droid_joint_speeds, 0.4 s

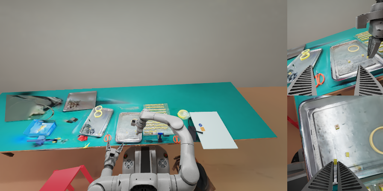R joints 8 -12 -105 -78 73 -61 26, 504 76 40, 0 24 -97, 97 -24 -6, 9. L joints 168 44 -23 -166 -26 20 34, 360 259 165, 93 0 -38, -12 -95 -29, 119. Camera -109 -16 1240, 70 1 -71, -1 -100 -3

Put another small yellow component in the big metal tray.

[-0.03, 0.03, 0.00, 0.03, 0.00, 0.01, -0.02, 0.95, 0.00, 0.00, 0.00, 0.00, 0.00, 0.00, 0.00, 0.01]
